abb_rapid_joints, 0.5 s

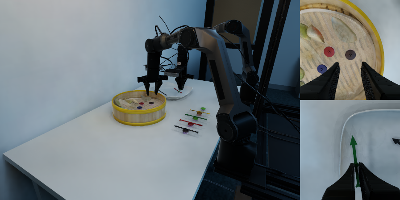R joints 19 110 -75 0 60 -69, 337 -179 58, -3 -1 -100, 100 -4 -3, 7. L joints -28 121 -103 -4 68 16, 397 64 97, 10 -7 -99, -70 -72 -2, 34. Camera -8 784 399, 46 -80 -38, -87 -50 0
T_ROB_R: MoveAbsJ [18.6,110.3,-74.7,-0.5,59.6,-68.6], vmax, fine, tool0;
T_ROB_R: g_MoveTo 7.4;
T_ROB_L: MoveAbsJ [-28.2,121.4,-102.7,-3.8,67.5,16.5], vmax, fine, tool0;
T_ROB_L: g_MoveTo 34.5;

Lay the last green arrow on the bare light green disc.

T_ROB_R: MoveAbsJ [32.2,98.5,-58.4,-0.7,54.0,-4.9], vmax, fine, tool0;
T_ROB_R: g_MoveTo 3.0;
T_ROB_L: MoveAbsJ [-22.6,129.1,-110.1,-5.2,68.6,23.5], vmax, fine, tool0;
T_ROB_L: g_MoveTo 34.3;
